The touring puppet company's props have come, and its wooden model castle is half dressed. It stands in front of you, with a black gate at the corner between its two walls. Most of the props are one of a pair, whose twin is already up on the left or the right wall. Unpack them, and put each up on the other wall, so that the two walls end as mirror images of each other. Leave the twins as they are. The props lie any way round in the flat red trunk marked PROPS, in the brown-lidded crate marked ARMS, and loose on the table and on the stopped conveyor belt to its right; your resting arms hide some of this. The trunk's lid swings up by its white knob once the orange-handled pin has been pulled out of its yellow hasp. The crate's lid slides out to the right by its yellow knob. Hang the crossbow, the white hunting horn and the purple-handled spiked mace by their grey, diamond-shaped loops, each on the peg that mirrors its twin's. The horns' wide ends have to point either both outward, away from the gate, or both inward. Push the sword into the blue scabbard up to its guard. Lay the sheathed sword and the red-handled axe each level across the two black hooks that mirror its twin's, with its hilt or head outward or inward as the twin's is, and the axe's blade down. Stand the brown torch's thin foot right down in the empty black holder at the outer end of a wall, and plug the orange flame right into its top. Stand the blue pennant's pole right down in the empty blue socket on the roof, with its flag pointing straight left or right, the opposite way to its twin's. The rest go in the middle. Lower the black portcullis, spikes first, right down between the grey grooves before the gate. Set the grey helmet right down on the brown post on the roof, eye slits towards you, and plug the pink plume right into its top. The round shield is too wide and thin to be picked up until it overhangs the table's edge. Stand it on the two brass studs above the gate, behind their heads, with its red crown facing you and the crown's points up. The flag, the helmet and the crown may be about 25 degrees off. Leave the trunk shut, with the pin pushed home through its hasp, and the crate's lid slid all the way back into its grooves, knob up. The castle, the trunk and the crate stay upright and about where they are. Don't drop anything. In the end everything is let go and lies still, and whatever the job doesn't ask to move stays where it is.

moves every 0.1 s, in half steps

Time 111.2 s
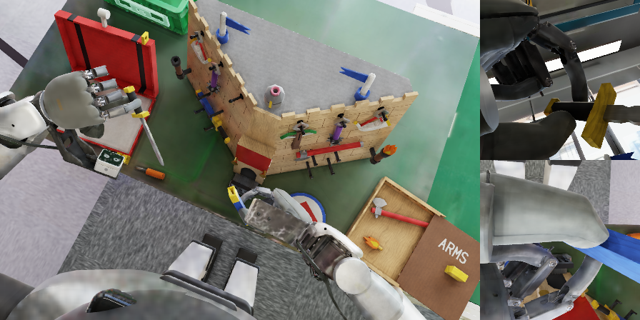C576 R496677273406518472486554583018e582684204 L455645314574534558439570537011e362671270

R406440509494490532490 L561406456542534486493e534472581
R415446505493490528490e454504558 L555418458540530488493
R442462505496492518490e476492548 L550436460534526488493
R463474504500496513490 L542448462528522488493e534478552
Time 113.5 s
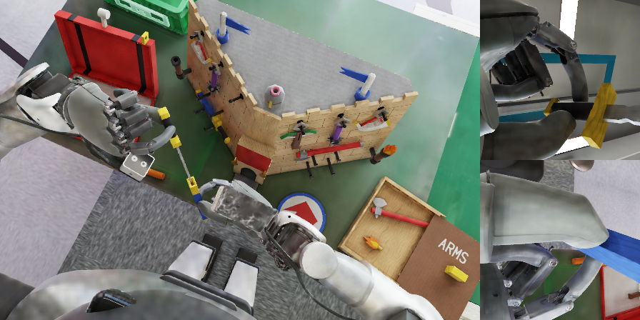C576 R480666275406499466470553580018e576682218 L473628297593503538466549580011e372660292

L501508496
L502508493
L502508493
L502508493
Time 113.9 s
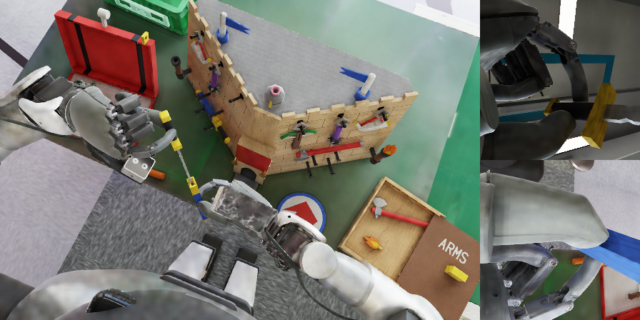C576 R480666275406499466470553579018e576682218 L473629296592503538465548580011e372661291

L502508493
L502508493
L502508493
L504510492
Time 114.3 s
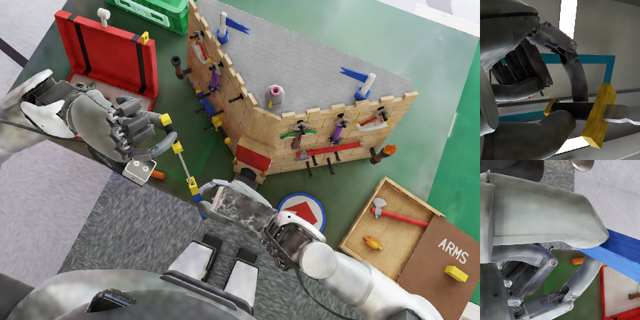C576 R480667274406499466470553579018e576682218 L473630295593503538466549580011e372662291

L504510492
L502510493
L501508496
L501506496
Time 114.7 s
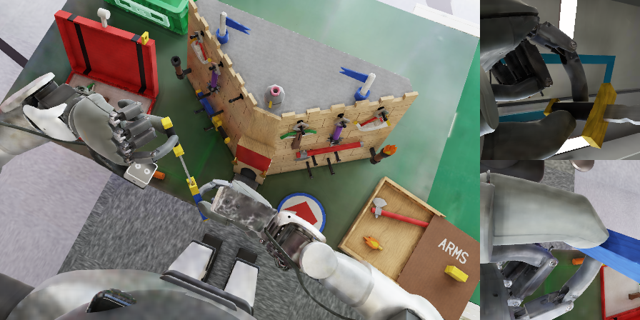C576 R480667274406499466470553579018e576682218 L473631294593503538466549580011e372663290

L501504497
L501504497
L501504497
L501504497
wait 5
R499492504 L501506496
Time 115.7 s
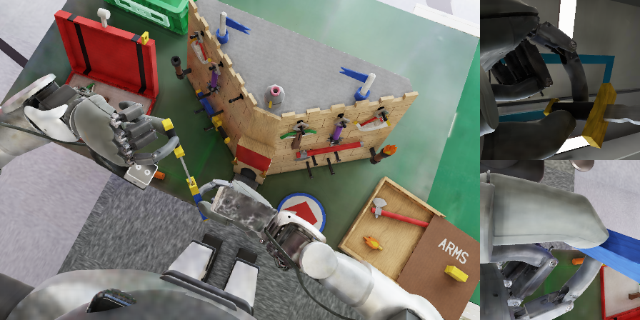C576 R480666275406499466470553579018e576682219 L473632294593503538466549580011e372663290

R498486507 L502512493
R498488507 L503508495
R497488505e512478523 L503508495
R496488508e513474527 L503508495
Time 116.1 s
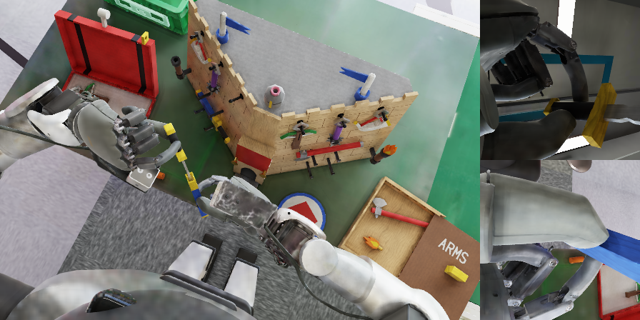C576 R480664276406498466470553579018e576680221 L474634293593503538466549580011e372664289

R497490505 L502508493
R497492505 L501508496
R497490505 L501508496
R497490505e506482519 L503508495
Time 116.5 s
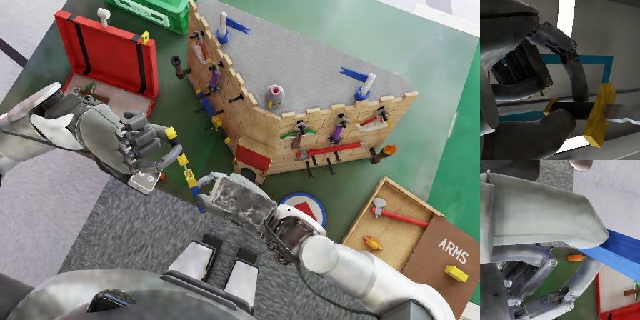C576 R479662277406499466470553579018e577677224 L474636292593503538466549580011e372665288

R497490505e509480520 L503508495
R499494503 L501504496499504503494
R499496503 L499504498
R499494504 L499504498501502504494
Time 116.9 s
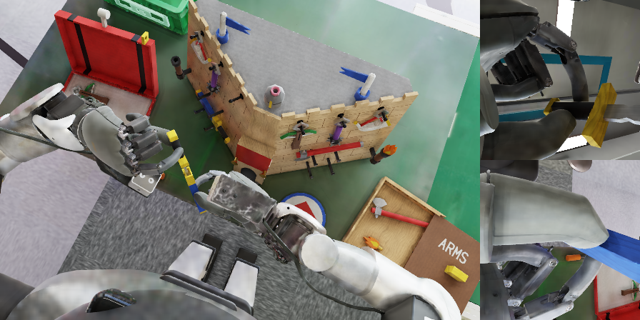C576 R479660278406499465470553579018e578675227 L474636291593504536467549581011e372665288

R500494506 L501508497503500503494
R500492506 L501508497
R498490507498502501490e505482515 L501508496
R499492504e507482515 L501506497
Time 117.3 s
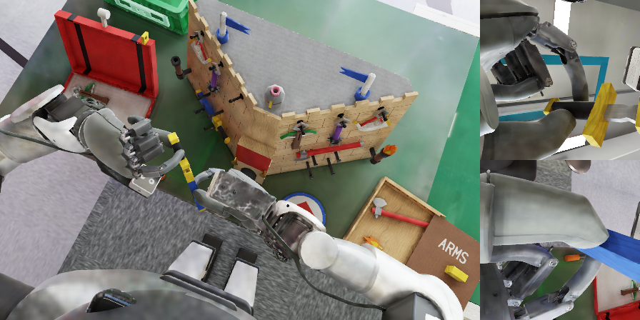C576 R479659279406498466470554579018e578673228 L475638291593505536466547581011e372665288

R499494504 L501506497
R499494504 L501506497
R499494504 L501506496
R499492504 L501506496
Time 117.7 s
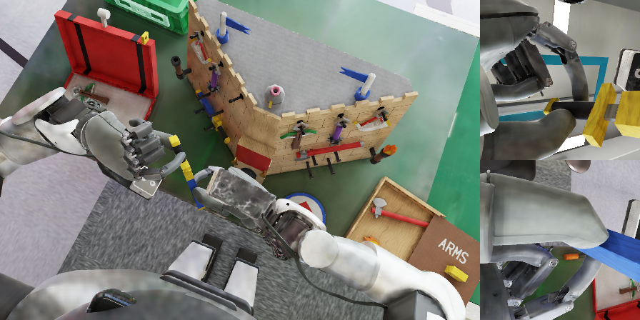C576 R479658279406498466471554579018e579672229 L475639290593505536466547581011e372666287

R499494504 L501504497
R499496504e503488509
Re505488509
hold
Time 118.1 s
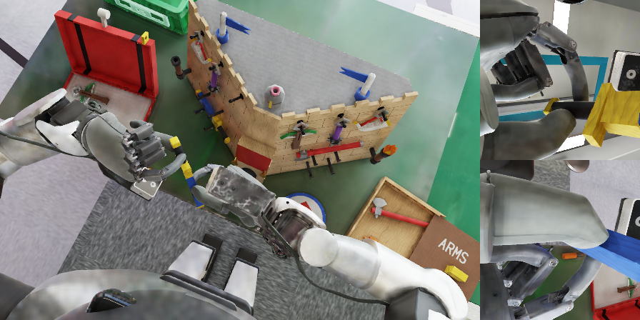C576 R478657280406498466470554579018e579670231 L475639290593505536466547581011e372666287

hold
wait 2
L499504498
L501508496
L501506497
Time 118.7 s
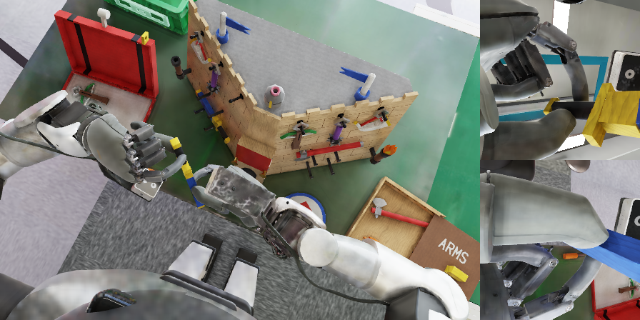C576 R479657280406498466471554579018e579670231 L475640290593505536466547581011e372667286

hold
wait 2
L500496500
L499492503
L499492503
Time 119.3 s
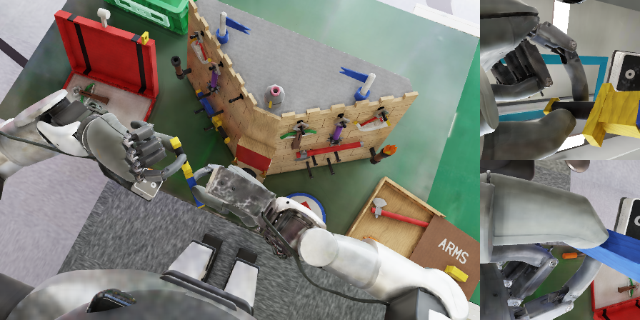C576 R479657280406498466471554579018e579670231 L475640290593505536466547581011e373667287

L499496503
hold
hold
hold
hold
hold
hold
L501498502
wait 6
L500496500
L501496502
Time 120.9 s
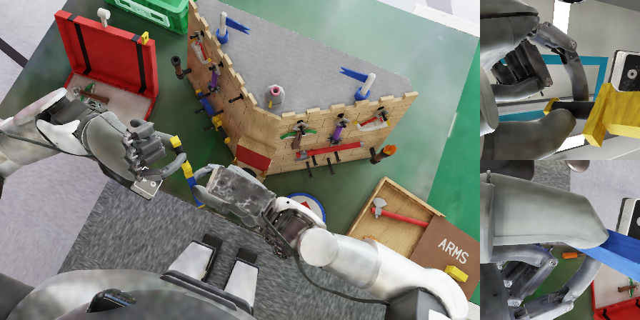C576 R479657280406498466471554579018e579670231 L475639290593505536466547581011e373666287

L501496502
L499496503
hold
hold
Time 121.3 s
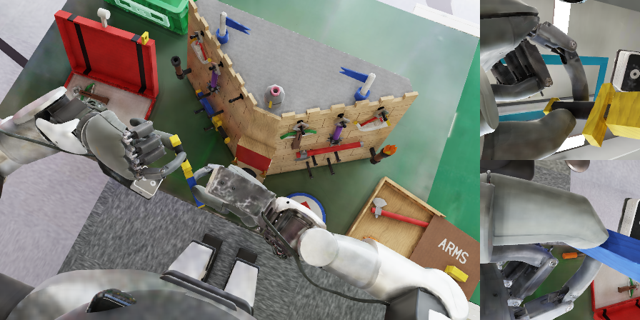C576 R479657280406498466471554579018e579670231 L475638290593505536466547581011e373666287

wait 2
L502502499
L501506497
L503508495
L503506495
L503506495497502499494
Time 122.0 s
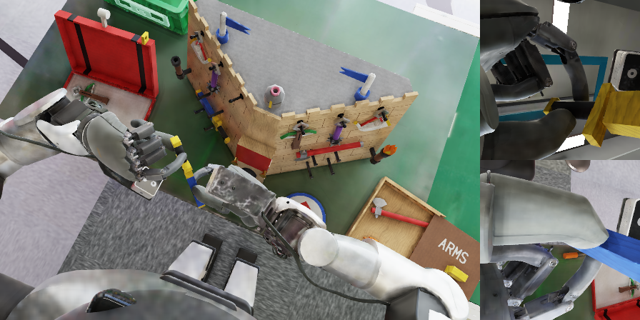C576 R479657280406498466471554579018e579670231 L475639290593505536466547581011e373666287

L502506493496502501494
L502508493
L501504496
L501504496
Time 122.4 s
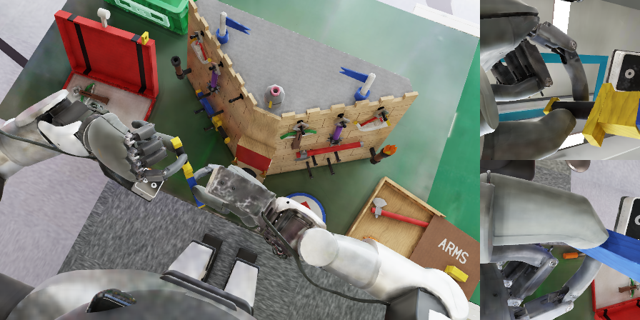C576 R479657280406498466471554579018e579670231 L475640290593506536466548581011e373667287

L501504496
L501504496
L501504496
L501504496
L501502496
L501502496
R500498500502500499508 L501502496
L501504496
L501504497
L501504497
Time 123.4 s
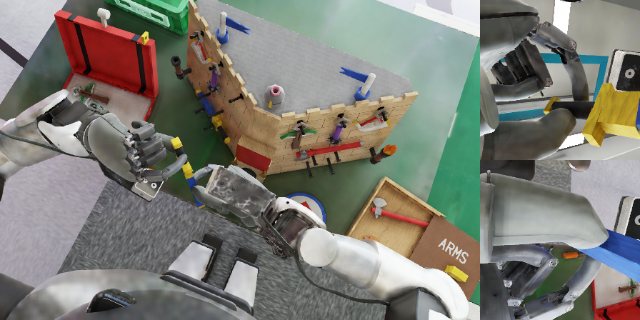C576 R479657280406499466471554579018e579670231 L475640290593506536466548581010e373667287

L501504497
R501498502501498497500 L501502497
R501496502503496495500 L501502497
R499496503502496493500 L501504497
R499496504503496495500 L501504497
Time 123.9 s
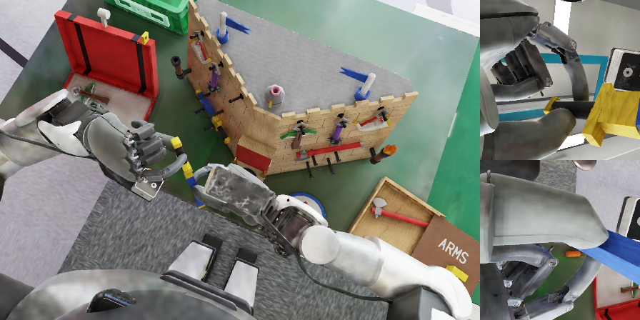C576 R479657280407503464471554579018e580668232 L475640290593506536466548581010e373667287

R499496504503496495500 L501506496
R499494504503498495500 L501506496
R499494504503498495500 L501506496
R497492505503496495500 L501506496
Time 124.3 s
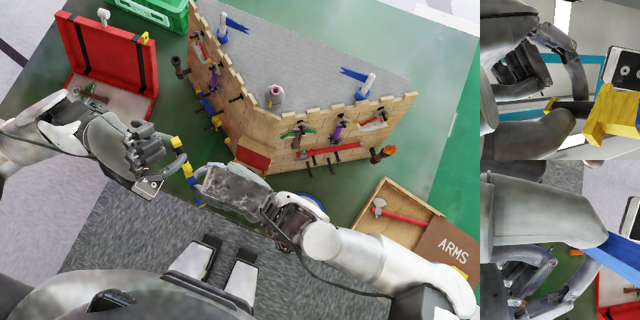C576 R479657280408507461471554579018e580666234 L475639290593505536466548581010e373667287

R497492505504496494500e505478515 L501506496
R497492505505498496500 L503506495
R500490506505498496500 L502506493
R500490506503496497500 L502506493
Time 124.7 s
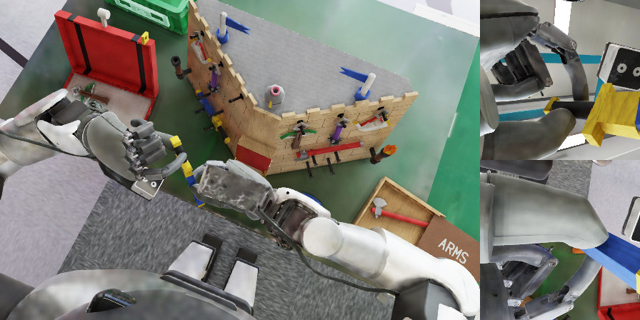C576 R478657280410512459471554579018e581663236 L475639290593505536466548581010e373667287

R500488506503496497500 L502506493
R498488507505498496500 L502508493
R498488507505498496500 L502508493
R498488507505498496500 L502508493
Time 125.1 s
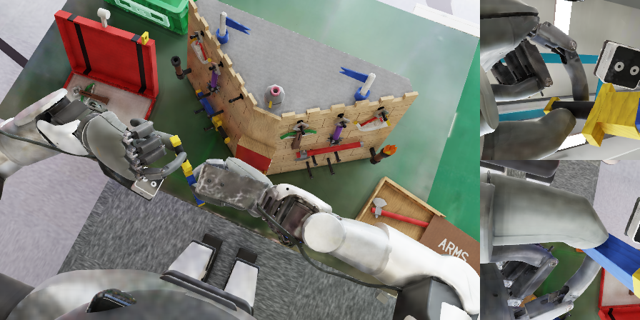C576 R478657280411516457471554579018e581661237 L475639290593505537466548581010e373667287

R498486507505498496500e503476514 L502508493
R499486509503498497500e503476514 L502508493
R499486509 L502510493
R498488507 L503510490
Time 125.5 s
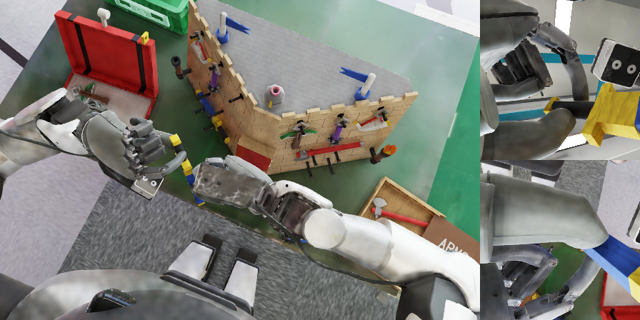C576 R478656281413519455471554579018e582658239 L475639291593505537466548580010e373667287

R500488506 L503510490
R500488506 L503510490
R500488506 L503510490
R500488506 L503510490
R500488506 L503510490
R500488506 L503510490
R500488506503502503514 L503510490
R500488506 L503510490
R500490506503502503494 L503510490
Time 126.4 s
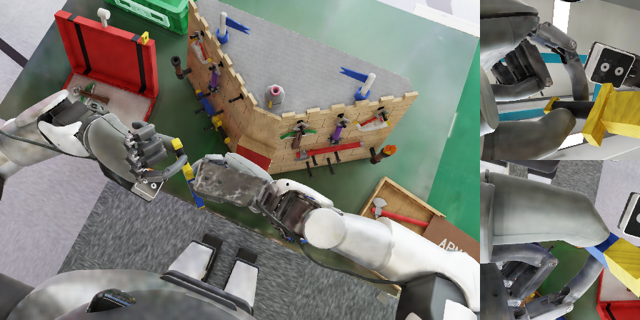C576 R478654282412518456471552580023e582658239 L475640289593506536466548581010e373667287

R500502500500500500491
hold
hold
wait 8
R500502500498498501500
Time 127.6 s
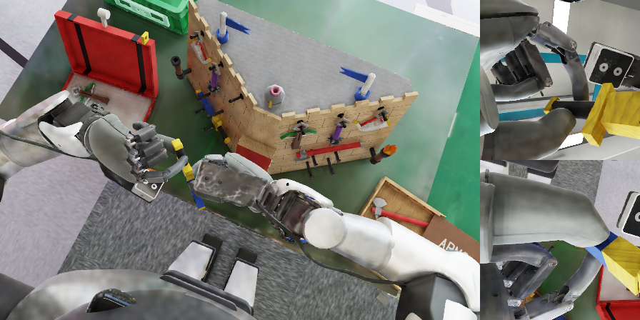C576 R478654282412518456471552580019e582658239 L475640289593506535466548581010e373667287

R497502499499494503500
R498500501501494502500
R500500500501494502500
R499500498499494503500
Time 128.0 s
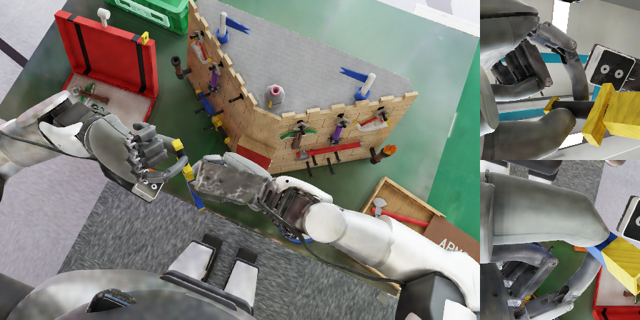C576 R478655281414517452466552578019e581658239 L476641289593506535466548581010e373667287

R499500498499496503500
R500498500501498502483
R500498500501498502483
R500498500501500502485
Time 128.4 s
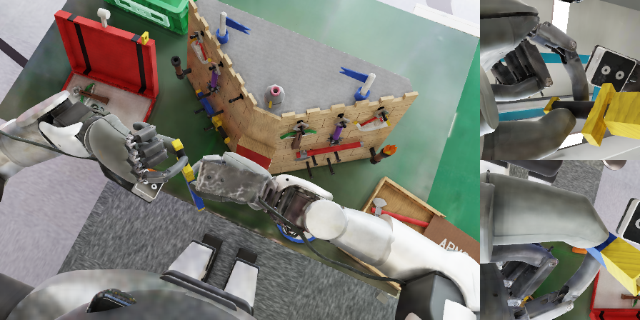C576 R478655281415516450465552578018e581658239 L476641289593506535466548581010e373667287

R498498501500500500485
R500498500500500500485
R499494503
R497490505
R497492505
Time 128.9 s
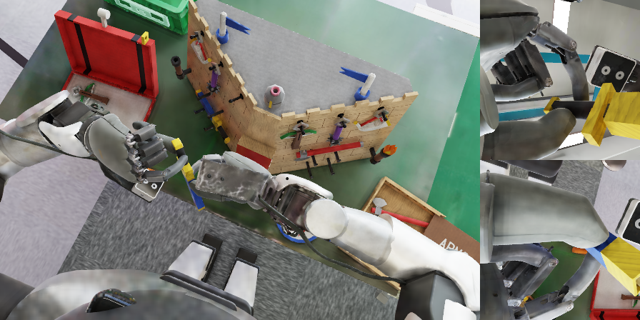C576 R478655282415516450465553577018e581658239 L475640289593506536466548581010e373667287

R499494503
R498494501
R498494501
R498494501
R498494501
R499494503
R499494503
R498494501 L497504497
R498494501 L495506497
R499494503 L497506497
R501494502 L501508496499498498494
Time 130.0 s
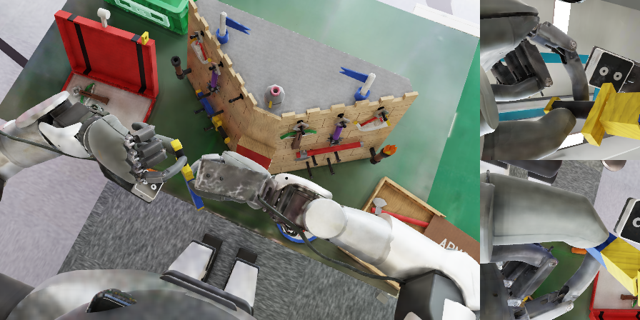C576 R478655282415515450464553577018e581658240 L475641289593506536466548581010e372667286

R501494502 L506510494501498496494
R501494502 L504506494
R498494501 L503504495
R498492501 L503504495
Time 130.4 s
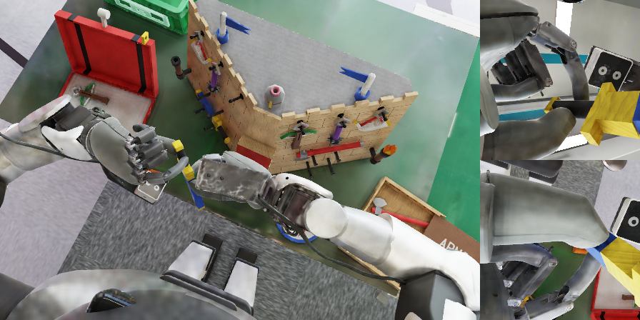C576 R478655282415516450465553577018e581658239 L476641289593504537466549580010e373669285

R498492501 L503504495
R498492501 L501504496
R498492501 L501504496
R498494501 L501504496
R499494503 L501504496
R498492501 L501504496500502500524
R498492501 L501504496500502500524
R498494501 L501504496499500503514
R501494502 L501504497
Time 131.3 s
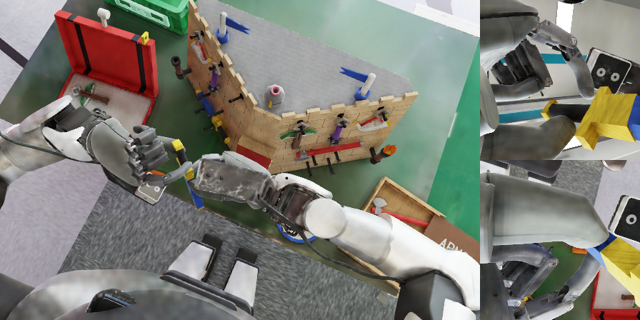C576 R478655282415515450465553577018e581658240 L476641288593504537466549580025e373669285

R501494502 L499504498
R500494500 L500504500
R500494500 L500504500
R501494502 L497506503
R501494502 L493508504
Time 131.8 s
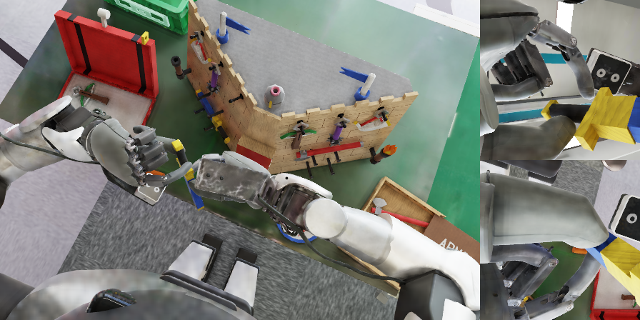C576 R478655282415516450465553577018e581658240 L476641288593504536467550580025e372669285

R500494500 L483508499
R500494500 L475504494
R501494502 L465502489
R501494502 L457502485e464498470
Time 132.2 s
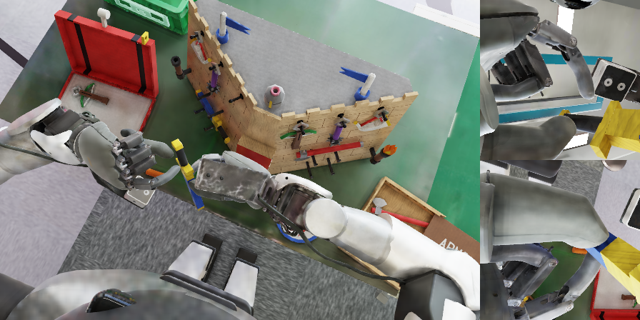C576 R478655282415516450465553577018e581658240 L470641287593504536467549580025e368667282

R500494500 L465504489e473504471
R500494500 L476504491
R500494500 L489504498
R500494500 L496502499
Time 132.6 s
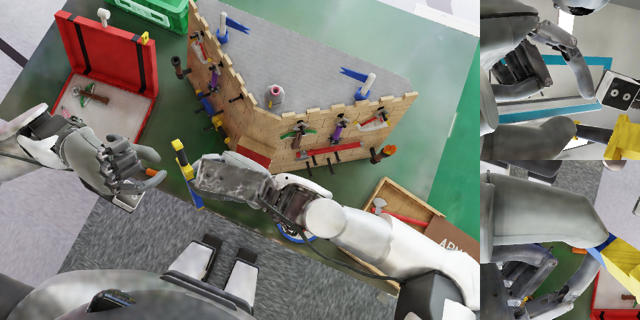C576 R478655282415515450465553577018e581658240 L466642285593504536466549580025e364667279

R500494500
R501494502
L499502503
L499502503
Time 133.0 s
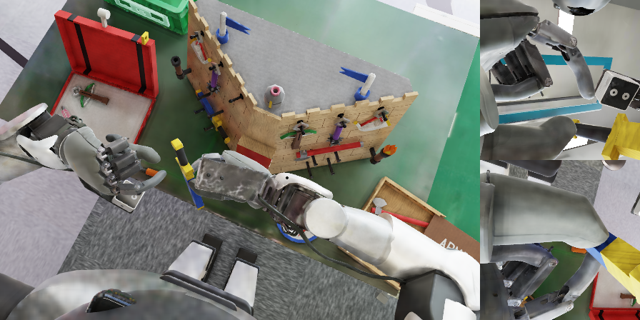C576 R478654282415516450465552577018e582657239 L466642285593504536466549580025e363667278

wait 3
R513514502508502493490 L486512509494496502500
R526528502516504486490 L476520517489492504500
R550552504526508476490 L461538534477484506500
R567566505536510469490 L448552547469478508500e457498443
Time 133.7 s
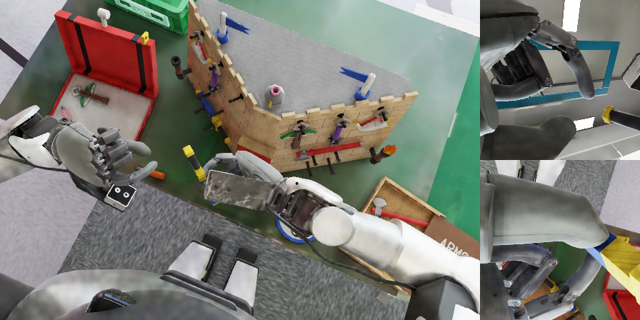C576 R485661283416534458474543587018e586657236 L460646291590511543459557571025e358665273

R582580506540512461490e543524441 L441570558462472513500e460502433
R587586507543512458490e538536432 L440578565460468512500
R590592505541514459490 L440582567460466512500
R590588503541514459490 L440582567460466512500
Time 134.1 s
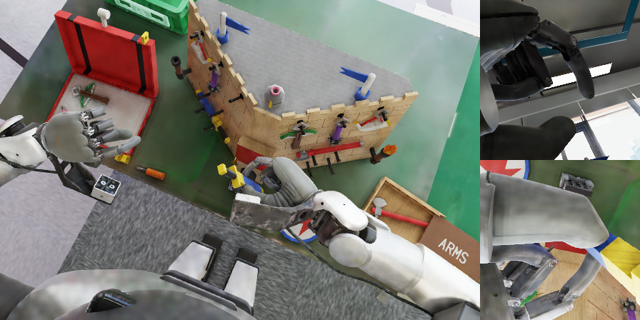C576 R503678285429569484492516598018e595660223 L448661304576532556441570541025e351664262

R591588501540512457490e526528428 L442582566460466512500e491512455
R591588501540512457490e519536424 L441582564461466511500e502522455
R594590502538514457490 L441580562460466507500
R594588502540514455490 L441582562463466508500
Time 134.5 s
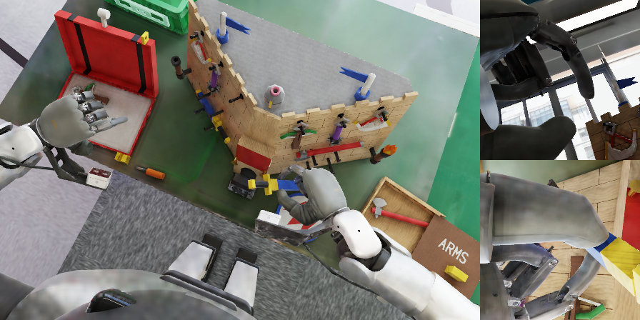C576 R523695287456588516501483599018e599665210 L435678318559554560430571504025e350665255

R596586501539512453490e502528436 L441580562463464510500
R596588501538512451490e493536437 L441580562463464508500e511520484
R592586505536514452490 L440580560465464508500e517524488
R589582508536512450490 L440578560464464506500
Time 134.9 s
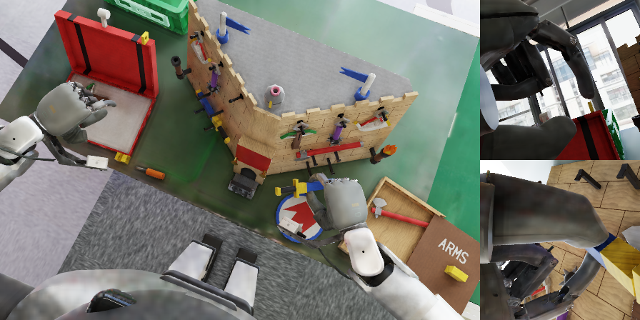C576 R542711289492588547497453588018e598670201 L423695331539573556430563467025e351668254

R574566513531508456490e475534477 L438576561465464508500
R555554519527508461490e467542484 L440578560465464508500
R531536517518506473490 L441580558464464506500
R516524511511504482490 L441578558464462506500
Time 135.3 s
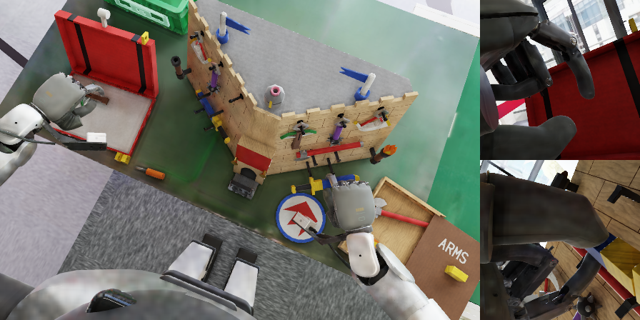C576 R552720293516577561487440579018e594676198 L409711344520588542440545434025e355671258

R506508506506502492490e482520489 L443578555462462507500
R500504500e483520482 L445578555462462507500
R499506496 L453570550467464507500
R497504497 L465560541470468506500
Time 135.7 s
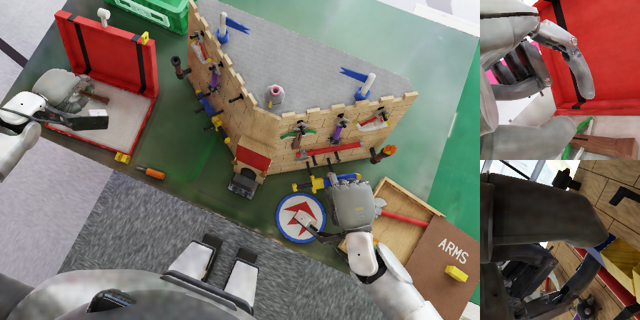C576 R553720293518576562486439578018e592678197 L397727354506598521460521411025e361674265

L481542525478478503500
L492528515485486501500
Re493508492 L498514507494494500500
Re493508492 L503506501
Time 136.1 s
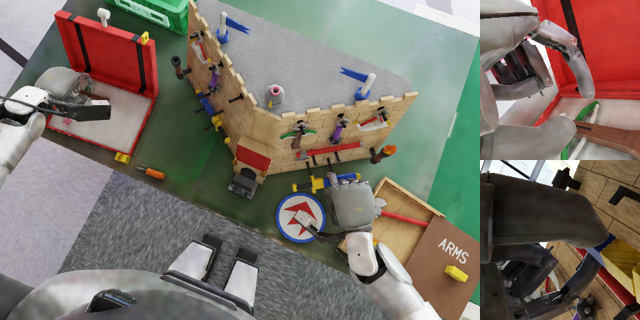C576 R553720293518576562486439578018e591679196 L394732357504599513468513406025e365675269

L504502499
L504502499
L504502499
L504502499
L504502499
L504502499
L503502497
L501502497
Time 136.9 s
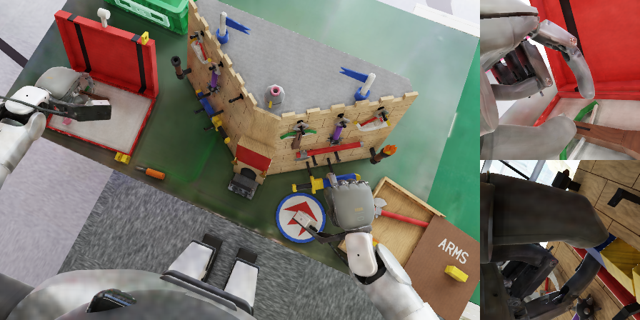C576 R553721293518576562486439578018e591679196 L395732357504599513468513406025e365675269

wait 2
R496500499497496505490
R491502499494494508490
R494502513496496506490
R494502525
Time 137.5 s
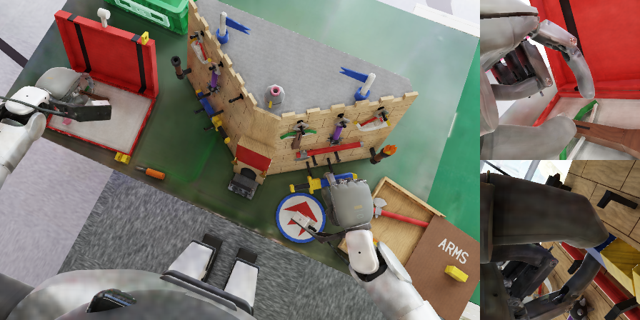C576 R551722294513579560486441580018e590680198 L395732357504599512468513406025e365675269

R494502534
R495504535
R496506533
R496508527
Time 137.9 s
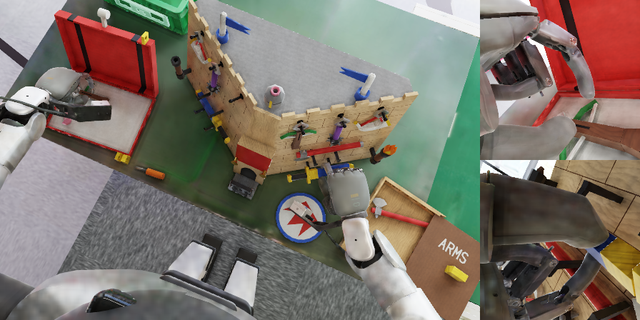C576 R550723300513579560486441580018e587681202 L395732357504599512468513406025e365675269

R498514518
R498518511
R498516507
R500512506
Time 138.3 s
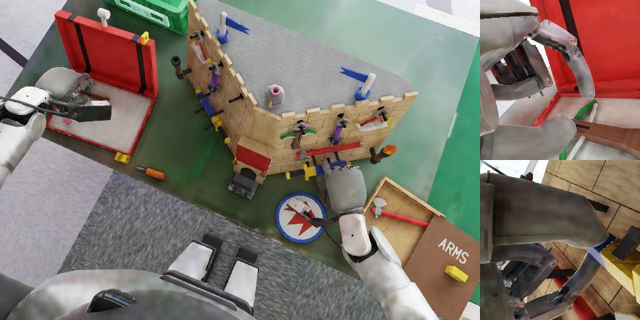C576 R550726303513579560486441580018e584682205 L395732357504599512468513406025e365675269

R501506504
hold
hold
hold
R503500501 L501502497
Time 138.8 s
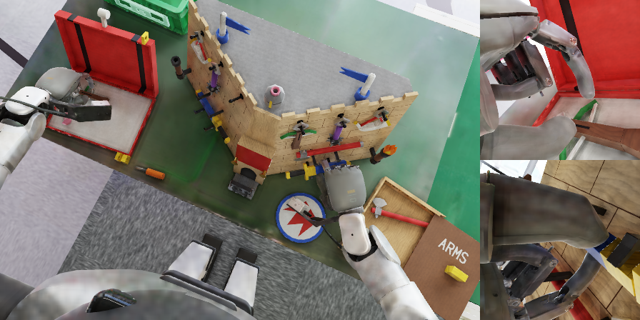C576 R550727303513579560486441580018e584682206 L395732357504599512468513406025e365675269

R507500502 L502504493497500499500
R506500500500500500518 L502502493
R504500501500500500518
R502500499500500500512
